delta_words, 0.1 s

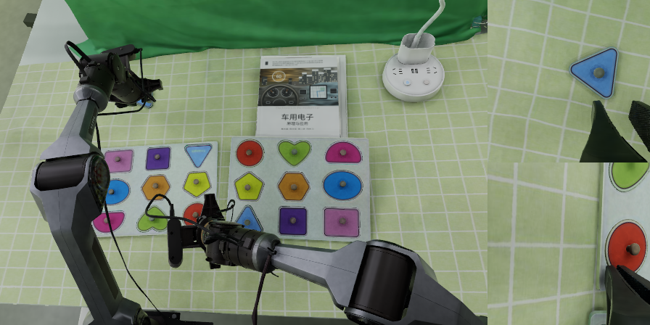R -178 817 228, -32 88 36, -3 -39 92, 4. L -348 784 541, -4 95 32, 99 -1 17, 31. Camera 837, -11 90 41, 99 12 0

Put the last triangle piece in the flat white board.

R right 5 down 10 near 2 tipnear 1 tipright 1 open 1 L left 13 down 15 away 39 tipaway 3 tipleft 2 open 1
